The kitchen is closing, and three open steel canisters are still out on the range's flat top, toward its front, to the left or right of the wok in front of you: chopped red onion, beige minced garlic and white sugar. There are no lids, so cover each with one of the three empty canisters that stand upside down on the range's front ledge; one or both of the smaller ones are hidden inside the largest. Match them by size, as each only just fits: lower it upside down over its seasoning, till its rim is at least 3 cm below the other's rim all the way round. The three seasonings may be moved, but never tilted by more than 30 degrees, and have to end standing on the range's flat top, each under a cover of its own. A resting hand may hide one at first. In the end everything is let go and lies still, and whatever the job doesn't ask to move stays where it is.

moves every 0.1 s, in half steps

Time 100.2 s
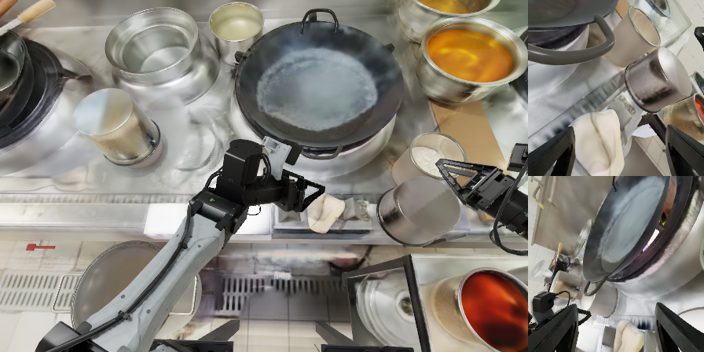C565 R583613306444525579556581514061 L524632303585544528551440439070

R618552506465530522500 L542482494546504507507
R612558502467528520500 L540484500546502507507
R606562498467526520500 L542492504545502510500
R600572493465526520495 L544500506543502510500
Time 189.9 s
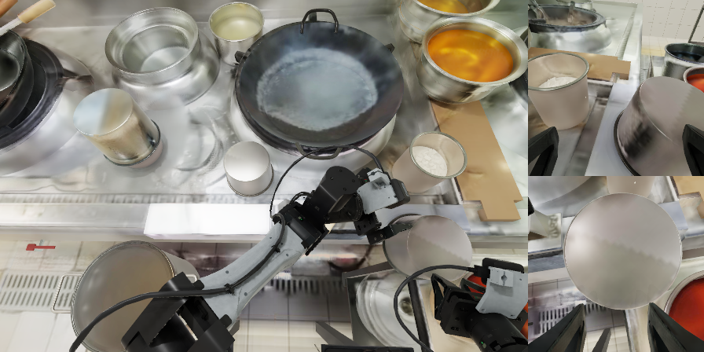C565 R583634256508574567599503484050 L567630292596525514516493401096

R501522476486518503500 L494470496
R499522478486518503500 L496478496
R499518482488514503500 L496484496
R501514486490510503500 L496486496
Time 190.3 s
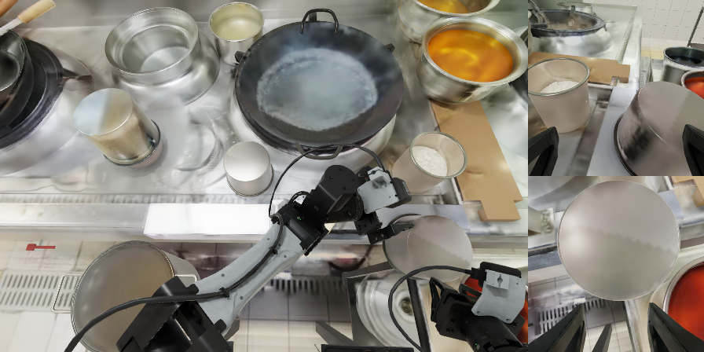C565 R582635254512576564598503479050 L566627291596524514516494401096

R503512488490508503500 L498490498
R501512488490506503500
R501510490492506502500
R502510492492506502500
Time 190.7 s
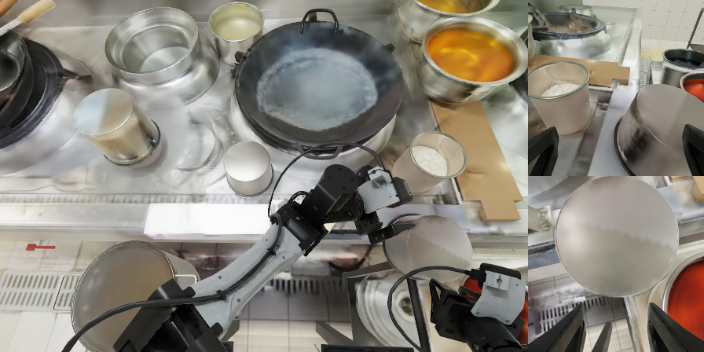C565 R582636253513577563597503477050 L566626291596523514516495401096

R502508494494504500500
R502506494
R502504496
hold
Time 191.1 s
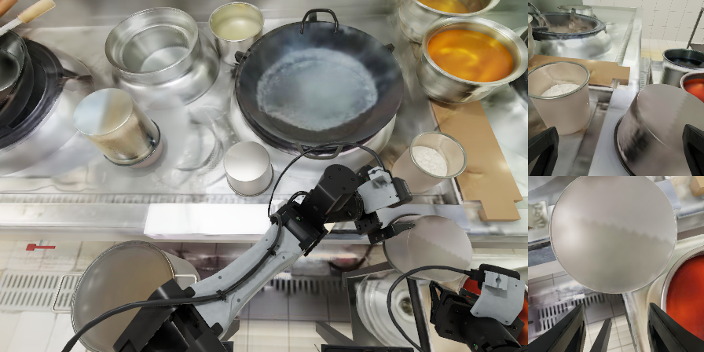C565 R583637253513578561597502476050 L566626291596523514515495401096

hold
hold
R498516502
R498532506502498502500
R498546508
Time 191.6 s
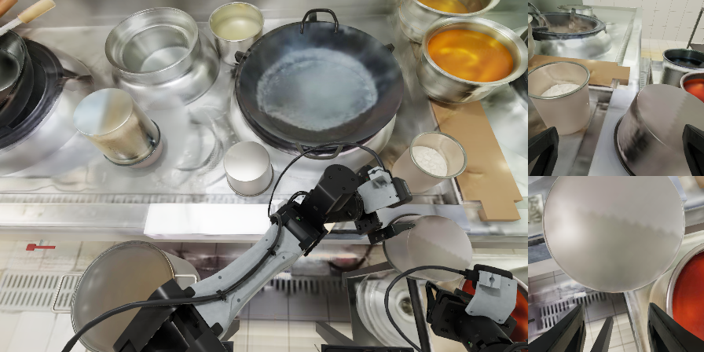C565 R582640252512579560597503476050 L566626291596523514515495401096

R499546510506498500500
R499542512506498500500
R499534514506498500500
R501520518506498500500
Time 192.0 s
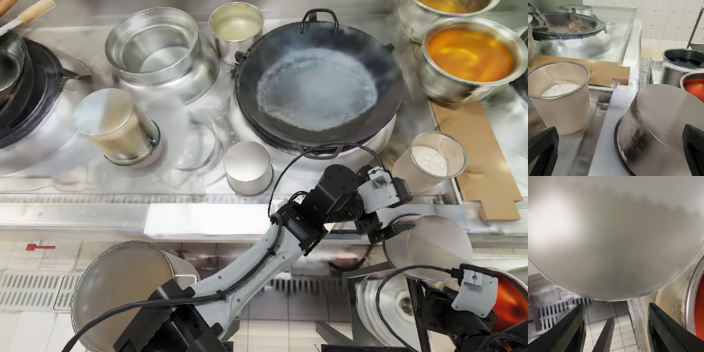C565 R583650254511579560597505476050 L566626291596523514515495401096

R501512520
R503496526506496498500
R504488528504496498500
R504480530502494496500
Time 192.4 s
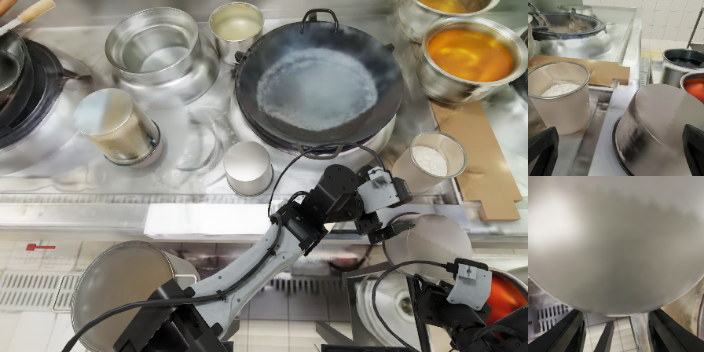C565 R583651256510578561597504478050 L566626291596523514515495401096

R504470534504492494500
R508458538506490492500
R510452543507490490500
R513448547509488489500
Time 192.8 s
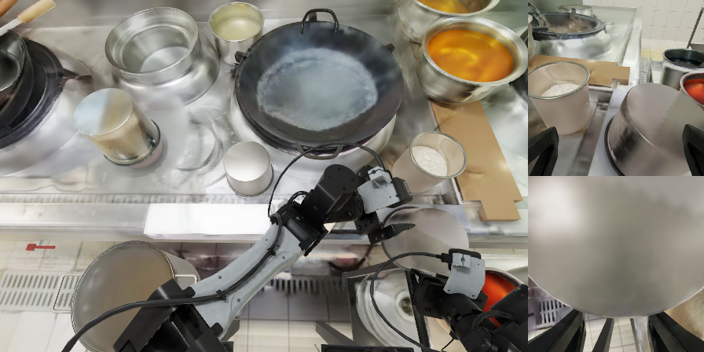C565 R582651260506581558598505483050 L566626291596523514515495401096

R513448549511488489500
R513450549511488489500
R509452550511486489500
R507458550510484491500
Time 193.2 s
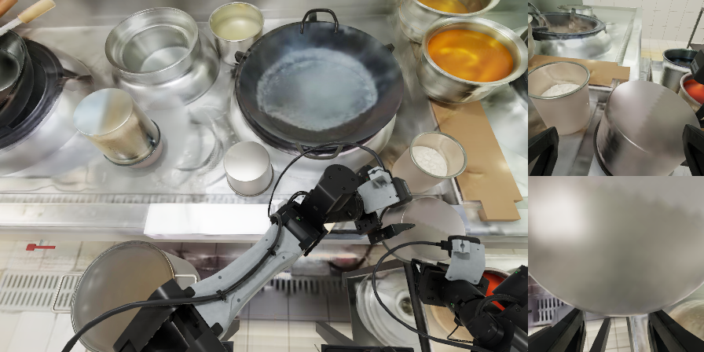C565 R582649265504581558599503489050 L566626291596523514515495401096

R507460550510484491500
R506466540510488493500
R506470536510488493500
R506472536512488493500
